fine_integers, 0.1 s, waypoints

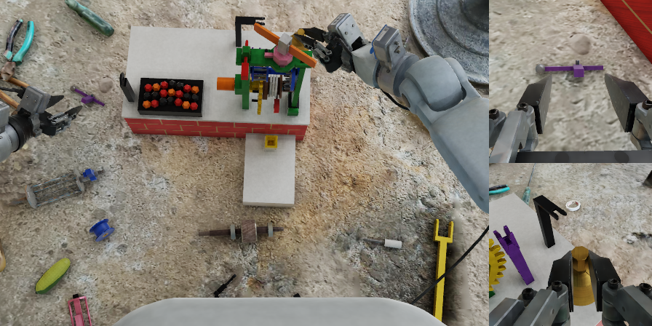R 623 -101 232, 58 66 -48, 76 -66 1, 14. L 544 390 74, 62 -38 -69, -50 -87 4, 49. Camera 104 12 1201, 26 0 -97, -1 -100 0
62256,-10092,23224,-21743,-9988,-12973,1431,54406,38956,7446,26004,-6692,11029,4865

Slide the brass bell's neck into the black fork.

63594,-7602,23312,-21037,-11185,-12164,0,54427,38968,7485,25993,-6717,11044,4966
